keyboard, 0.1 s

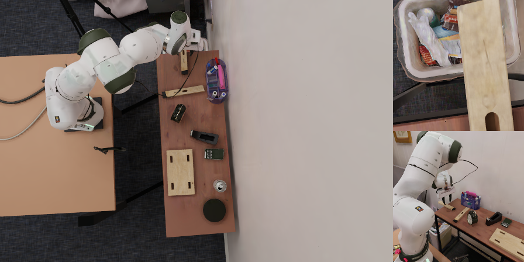R -56 1403 629, 0 100 0, 100 0 -8, 61. Camera 1456, 1 99 14, 100 -1 0

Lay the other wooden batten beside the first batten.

> d1 r11 s23 e10
